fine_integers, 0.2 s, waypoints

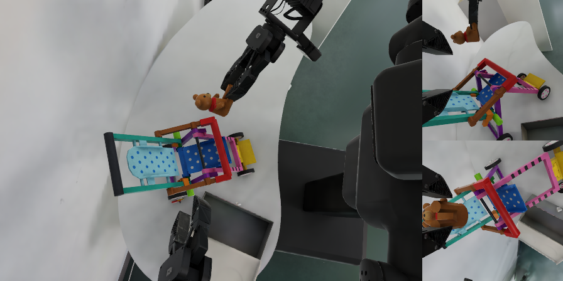R 341 -109 355, 43 73 -53, -37 68 64, 42. L 365 169 405, 13 -74 -66, 45 64 -62, 52. Camera 329 160 963, 5 -23 -97, -98 -21 0
34131,-10889,35454,-2203,23338,10538,4181,36494,16867,40510,5392,25635,-10960,5196

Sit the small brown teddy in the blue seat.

34039,-8626,35405,-2917,22950,11034,0,36371,16861,40484,5403,25657,-10941,5208
